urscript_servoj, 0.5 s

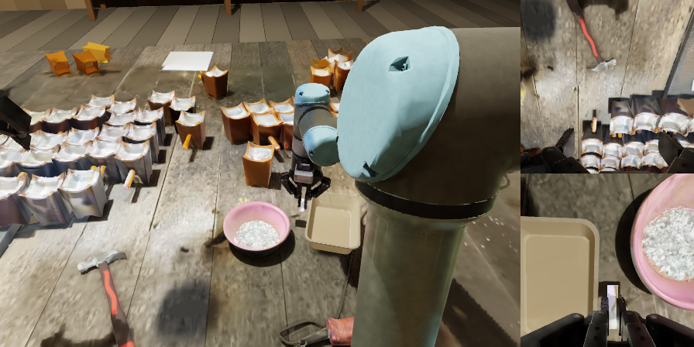R joints 87 -76 111 -126 -91 17, 526 -195 86, 0 0 -100, 32 95 0, 11. L joints 72 -126 112 -102 -83 -15, 375 357 415, 45 -1 -89, 1 100 0, 87. Camera -122 3 713, 78 -10 -62, -13 -99 0
servoj([1.5250, -1.3205, 1.9450, -2.1996, -1.5818, 0.2980]) # right
rq_move(224) # right
servoj([1.2507, -2.1916, 1.9500, -1.7884, -1.4473, -0.2702]) # left
rq_move(1) # left

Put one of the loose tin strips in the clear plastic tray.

servoj([1.4057, -1.4438, 2.1190, -2.2511, -1.5819, 0.2760]) # right
rq_move(255) # right
